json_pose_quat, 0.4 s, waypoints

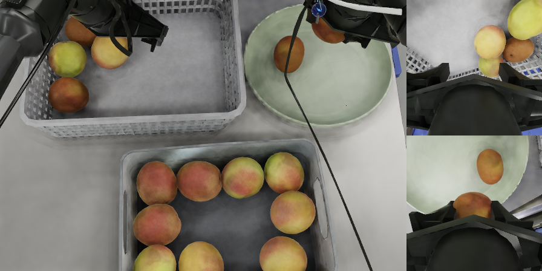R 513 -160 96, 39 5 -92, 45 86 24, 41. L 520 128 84, 42 -17 -89, 40 92 1, 83. Camera 3 1 726, 47 2 -88, 1 -100 -2
{"right": {"position": [0.513, -0.160, 0.096], "rotation": [0.183, 0.255, 0.946, 0.076], "gripper": 0.041}, "left": {"position": [0.520, 0.128, 0.084], "rotation": [0.228, 0.199, 0.952, -0.042], "gripper": 0.083}}

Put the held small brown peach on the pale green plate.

{"right": {"position": [0.531, -0.170, 0.100], "rotation": [0.242, 0.276, 0.930, 0.008], "gripper": 0.037}, "left": {"position": [0.550, 0.137, 0.098], "rotation": [0.257, 0.163, 0.952, 0.036], "gripper": 0.084}}
